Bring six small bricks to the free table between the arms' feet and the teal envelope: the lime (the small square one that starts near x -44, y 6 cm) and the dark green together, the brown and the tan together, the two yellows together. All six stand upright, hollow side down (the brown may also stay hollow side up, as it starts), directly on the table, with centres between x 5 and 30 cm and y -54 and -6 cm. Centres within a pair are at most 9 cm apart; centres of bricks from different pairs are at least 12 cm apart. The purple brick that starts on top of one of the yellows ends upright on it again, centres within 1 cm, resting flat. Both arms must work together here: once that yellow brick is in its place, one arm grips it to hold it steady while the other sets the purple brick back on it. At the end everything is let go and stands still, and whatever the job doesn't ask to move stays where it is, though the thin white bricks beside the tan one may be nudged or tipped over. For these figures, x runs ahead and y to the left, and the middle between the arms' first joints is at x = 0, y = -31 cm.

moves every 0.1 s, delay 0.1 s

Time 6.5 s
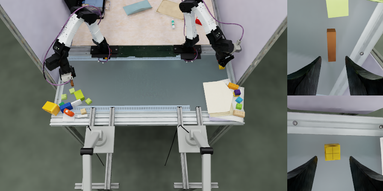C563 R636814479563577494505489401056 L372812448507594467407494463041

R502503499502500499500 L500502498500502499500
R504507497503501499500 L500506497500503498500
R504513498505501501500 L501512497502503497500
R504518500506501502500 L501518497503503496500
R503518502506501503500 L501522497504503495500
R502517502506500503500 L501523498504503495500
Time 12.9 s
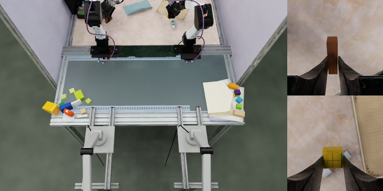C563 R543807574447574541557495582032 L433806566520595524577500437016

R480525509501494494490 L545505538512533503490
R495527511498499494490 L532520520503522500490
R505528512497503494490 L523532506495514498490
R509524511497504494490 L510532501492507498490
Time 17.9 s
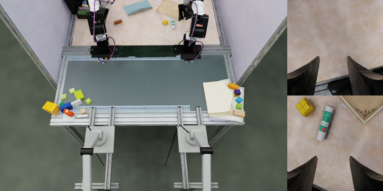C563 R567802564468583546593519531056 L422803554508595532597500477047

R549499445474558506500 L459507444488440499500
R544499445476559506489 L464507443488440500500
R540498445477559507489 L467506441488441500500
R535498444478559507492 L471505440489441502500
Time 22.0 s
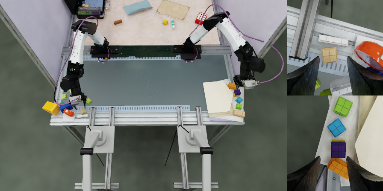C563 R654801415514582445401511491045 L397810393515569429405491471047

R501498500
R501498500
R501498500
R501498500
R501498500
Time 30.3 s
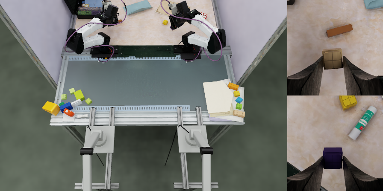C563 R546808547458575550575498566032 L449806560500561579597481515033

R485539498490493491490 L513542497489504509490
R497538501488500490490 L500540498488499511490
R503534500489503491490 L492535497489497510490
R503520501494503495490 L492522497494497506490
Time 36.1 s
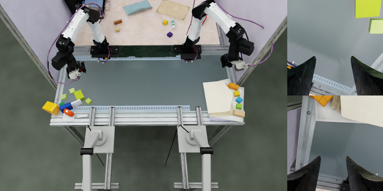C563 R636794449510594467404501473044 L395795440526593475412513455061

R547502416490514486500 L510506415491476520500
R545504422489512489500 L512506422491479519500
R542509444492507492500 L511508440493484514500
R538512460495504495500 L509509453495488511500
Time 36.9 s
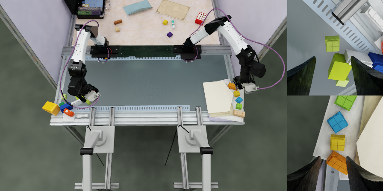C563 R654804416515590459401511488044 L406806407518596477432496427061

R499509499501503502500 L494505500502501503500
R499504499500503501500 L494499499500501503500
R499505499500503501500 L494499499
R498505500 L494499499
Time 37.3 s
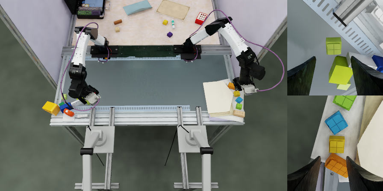C563 R654806416514591460401511488044 L406809407518596480432498427061

R498505500 L495499499
R498504500501502502500 L496499499
R499503500 L497499499
R499503500 L498499499
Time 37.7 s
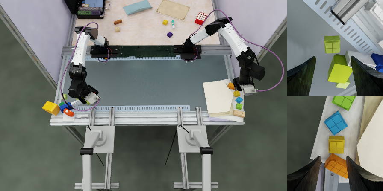C563 R654807416514591460401511489044 L405809407516597480431496427061

R499502500 L499499499
hold
L500499498
R501498500 L500499498
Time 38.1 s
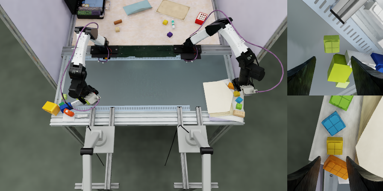C563 R653808416512591460401509491044 L405809408515597480431496427061

R502497500 L500499498
R502497499
R502498500
hold
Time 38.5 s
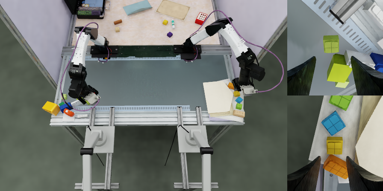C563 R653808416512591460401509491044 L404808407515597480431496427061

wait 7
R501504499500501500500 L500505500501500499500
R502508500501501499500 L501510500502500499500
R502514499502501500500 L501519500504500499500
R502520499503501501500 L502525500505499499500
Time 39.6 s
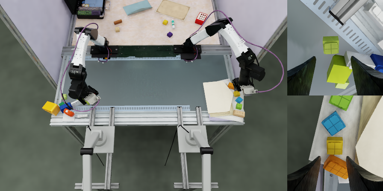C563 R653808416512591461401509491044 L404810407515597481431497427061

R502522500503501501500 L501526500505500499500
R503521499503501501500 L501523500504500499500
R502515499 L501517500503500499500
R502512498501500500500 L501513501502500499500
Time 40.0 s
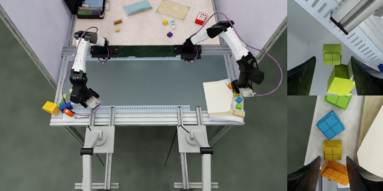C563 R653815416509593465401507492044 L404818407516598487431502427061

R503507498 L501508501
R502506499 L501505501
R502504499 L501503501
R502502498 L501502502
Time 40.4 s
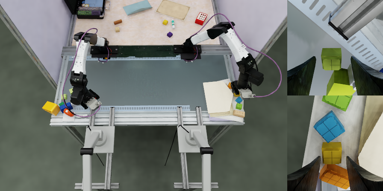C563 R653817416508594466400506492044 L404820407517598488431503427061

R502502498 L501502502
R502502499 L502502502
R502502499 L502502502
R501502500 L501502502
R500503501 L501502502
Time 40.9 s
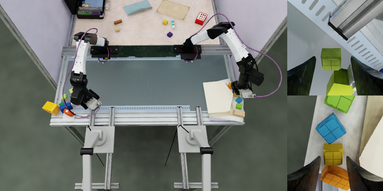C563 R653816415509593464401507492044 L404820407517598488431502427061

R500503502 L501502502
R500503503 L502502502
R499503503 L501502502
R499503503 L501502502
R499503502 L500501502
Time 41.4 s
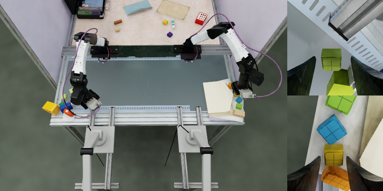C563 R653816415509593464401507492044 L405820407517598488431503427061

R499502502 L501501502
L501501502
L500501502
L500501502
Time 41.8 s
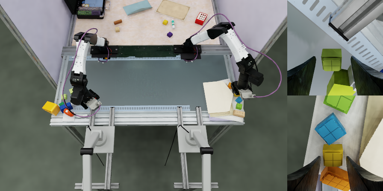C563 R653817416509593465401507492044 L405820407517598488432503427061

hold
hold
hold
hold
R500499500500500500475 L500500500500500500460
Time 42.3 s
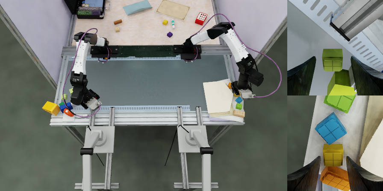C563 R653817416509593465401507492044 L405821407517598488432503427061

R500499500500500500475 L500500500500500500460
R500499500500500500481 L500500500500500500470
R500499500500500500488 L500500500500500500489
R500499500500500500488 L500500500500500500489
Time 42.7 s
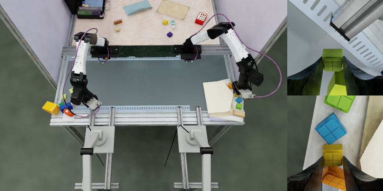C563 R653817416509593465401507492032 L405821407517598488432503427032

R500499500500500500488 L500500500500500500489
R498484499497501498490 L501485501497499501490
R496470499495501496490 L503470502494499501490
R494457506495499494490 L506455511493501498490
R494444514495496492490 L508441519493503495490
R498432531497491489490 L505430532493510490490
R502428546499487487490 L501428545495517487490
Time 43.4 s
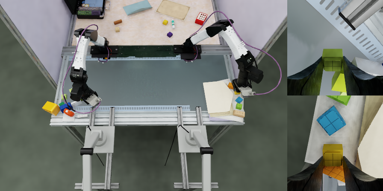C563 R653811419513593464401510491032 L406813410519597485431502427032

R499430560501484487490 L493433562499524484490
R496434568501482488490 L488438572501529483490
R491441576500481490490 L487447579503533483490
R487446579500480491490 L488454583503536483490
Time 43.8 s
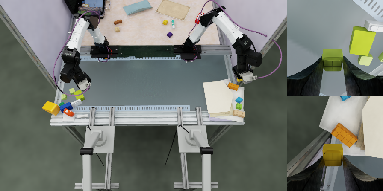C563 R652791434528590466405522480032 L402795428527593476417510445032

R479457579497480496490 L489464585505539483490
R473465576495481501490 L489472585506541483490
R470479577494479506490 L489481585506545484490
R468488578493477509490 L490487585507547485490
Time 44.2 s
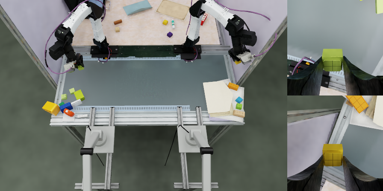C563 R647777458539587470411526462032 L395785456528590467404523483032

R466498579493474511490 L491493587508550490490
R464504577492472512490 L492496587509551493490
R462508574493469511490 L497501584509552496490
R462511571493467511490 L500503581509552497490
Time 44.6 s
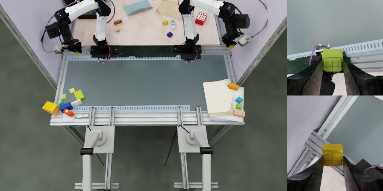C563 R639776486541588477425519437032 L392784484515590459412532536032

R460516568494463511490 L504507577510551498490
R460518566494460511490 L506508575511551497490
R459522561494456511490 L505511576512550499490
R460523557494454510490 L503512577514549501490
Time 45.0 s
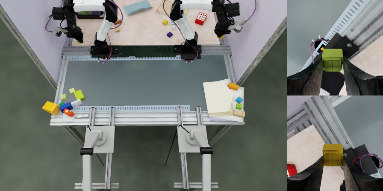C563 R627781512541591491457511410032 L394785508493593463448529581032

R459524554497452510490 L511513578515549500490
R459524553499451510490 L518513579515548498490
R463523553500453509490 L528515580514549495490
R466523556501453507490 L536517582513549493490
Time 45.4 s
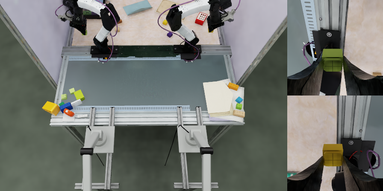C563 R612788532531595509508507401032 L400789529479596481503521598032

R462522553501453506490 L547518580511549491490
R459521551502454504490 L554517578511550491490
R452519549504454503490 L564511578513549492490
R447518547505454502490 L570505577514548492490
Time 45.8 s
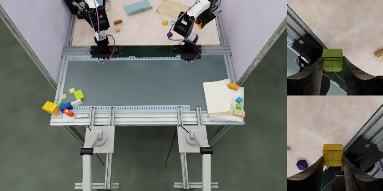C563 R595796547515597520559508420032 L415794549480598499559513579032

R443517546506455500490 L578505570514546492490
R441517545507456497490 L583504566513544492490
R432515543511457497490 L587503560514543492490
R426514541514458498490 L591503556514543492490
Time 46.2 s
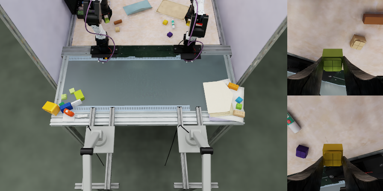C563 R573802556500596526593510464032 L438799563489599511591506540032

R422512537518462498490 L591502552516540494490
R419510536520465499490 L591501549517539496490
R422510527520471499490 L592501542517536495490
R425510521518475500490 L591501536516533495490
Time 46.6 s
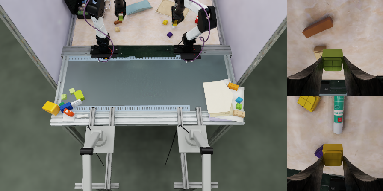C563 R548807560486593533599510513032 L462805572498598521600502498032

R442514512513482499490 L579504526512526495490
R455518507508487498490 L568506519509521495490
R476525507503494495490 L546515513503513496490
R489531507499498493490 L531522509499508498490
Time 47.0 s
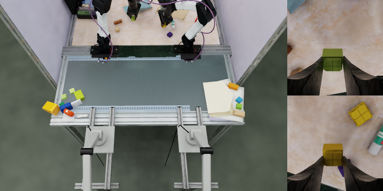C563 R530813559479591535592507538032 L483811574506596526595502470032

R500530508497502493490 L512525507496503500490
R506526508497504493490 L502525504495500501490
R505514508500504496490 L502512505497500498490
R503505508502503498490 L504503506499500497490
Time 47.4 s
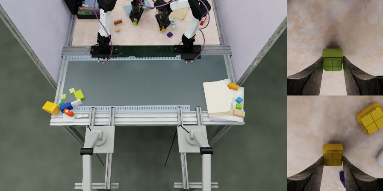C563 R529823558486595528592502539032 L485820574501598520594506467032

R503500508503503499490 L505499505500500496490
R503499508503503500490 L506498503500501496490
R503499508503503499490 L506498503500501496490
R503499507503503499490 L505498503500501496490
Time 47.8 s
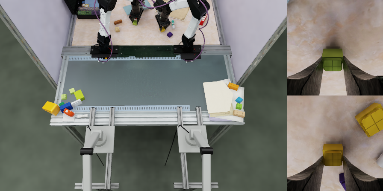C563 R529824559487595528592501538032 L484821575501598520594506467032

R502500506503502499490 L504499503500501497490
R501500504 L503499502
R501500503 L502499501
L502499501
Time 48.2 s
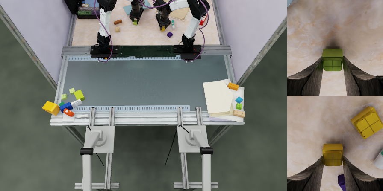C563 R529823561488594531593500537032 L485821575504598520594503467032

hold
hold
hold
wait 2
R500500499499500500525 L500499501500500500524
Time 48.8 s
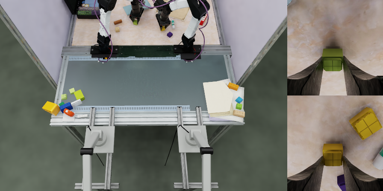C563 R530823561488594531593499536032 L485821575504598520594503466032

R500500499499500500525 L500499501500500500524
R499500499499500500521 L500499501500500500521
hold
hold
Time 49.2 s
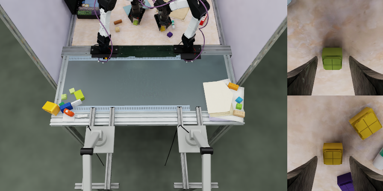C563 R530824561488594531593499536055 L485821575504598520594503466054

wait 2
R500487499504500505500 L501484500503500497500
R500474499508500509500 L500470500507500494500
R501462491509502515500 L495458493507500492500
R502453484509503519500 L490449487507499492500
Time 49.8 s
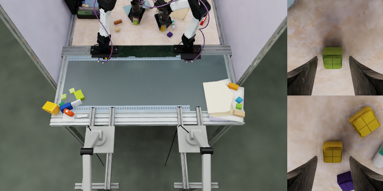C563 R530821561485593534593501536055 L486819576506597522594502466054

R504458478500512520500 L471459475500496496500
R506468474490519520500 L453477466491493501500
R512484473479530517500 L431494457482487505500
R516491473472537516500 L418501453478482506500
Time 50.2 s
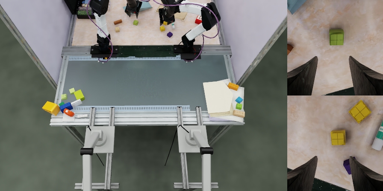C563 R531807558472587541595519524055 L479804573512596527596497471054

R516490474471542516500 L412500448478477506500
R515488475471545516500 L412498445479474506500
R513488477472545513500 L412497443481470508500
R512490479473544511500 L411498442482467510500
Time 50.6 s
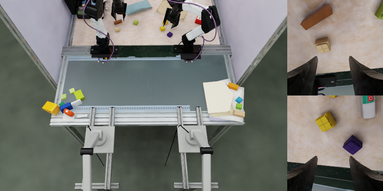C563 R538806554477593528593530477055 L454802565502599512600498498054

R507496492479535508500 L414500438483462510500
R502501503484527507500 L418500434485458510500
R504518501484517499500 L425500431487452510500
R507532495482510492500 L432499430488448511500
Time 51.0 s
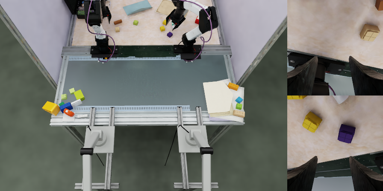C563 R543807554480597516576526440055 L428801554494600500591506542054

R504525494487504493500 L443499430489447511500
R503515495493502496500 L451500430489446511500
R501504498 L457501433492445512500
L458502436494444514500
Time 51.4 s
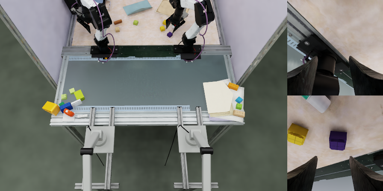C563 R544815553486599503573512433055 L408799539488599489551516585054

R501501498 L465502435494444515500
R501501498 L471501434493445515500
R501501498 L473498432492445515500
L472494431492444516500
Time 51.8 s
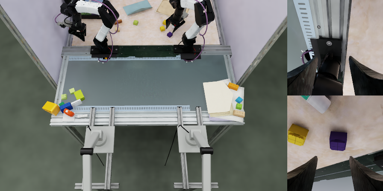C563 R544815553486599503573512432055 L395799522486596477491522597054

L474493426491444518500
L474490422490444520500
L475488413488445522500
L476486406486445523500
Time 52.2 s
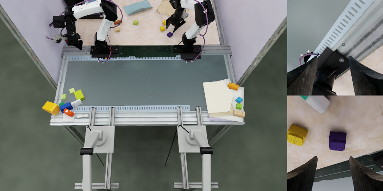C563 R545815553486599504572512432055 L387798501492593464436523573054

L478487401485448523500
L479488398484452522500
L480489396483457522500
L481489395482460521500
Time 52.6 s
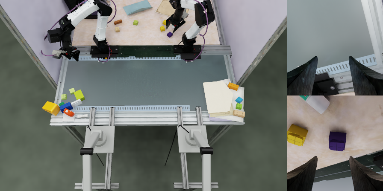C563 R545815553486599504572512432055 L380797472500588452405514527054

L483488394480465521500
L484487393478468520500
L483486393474471518500
L481485394472474515500
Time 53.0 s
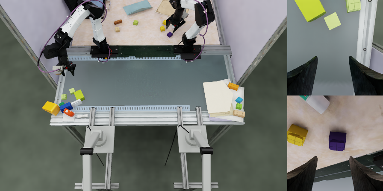C563 R545815553486599504572512432055 L375798442505582442400501492054

L470487407472479512500
L462489420473484510500
L464495442479489507500
L469501458484492505500
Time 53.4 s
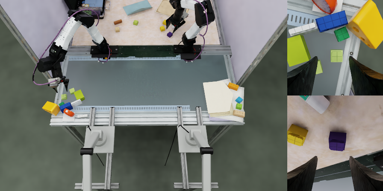C563 R545815553486599504572512432055 L367800415511570429403490476054

L483515477493495502500
L495527488499497499500
L501522495
L502514499
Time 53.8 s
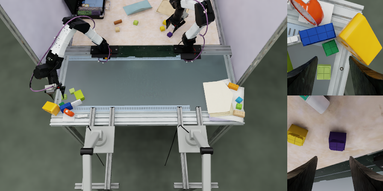C563 R545815553486599504572512432055 L362807408513568427404490474054

L501504500498498501500
L501500500497498501500
L502501501498498501500
L502501501498498501500
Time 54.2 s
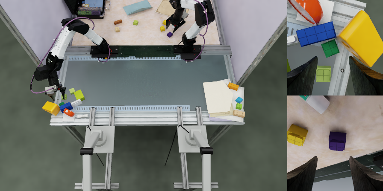C563 R545815553486599504572512432055 L362809408513568428404491474054

L502501501
L502501501
L502501501
L502499501
L501497500
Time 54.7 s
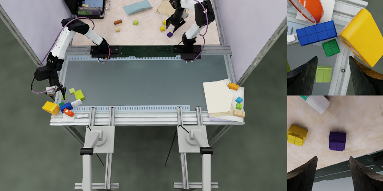C563 R545815553486599504572512432055 L362811408513568428404491474054

L500495499
L500495499
L500495500
L500496500
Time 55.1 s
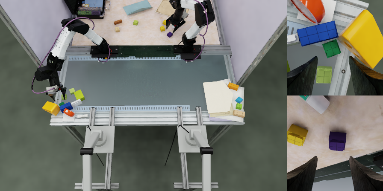C563 R545815553486599504572512432055 L362811408514567427404490472054

L499496500
L499497500
L499497500
L500497500
L500497500
L500497500
hold
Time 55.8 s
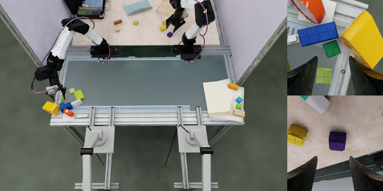C563 R545815553486599504572512432055 L362810408514567427404489472054

hold
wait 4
L505500502502494499500
L511498504503487499500
L512498503504484500500
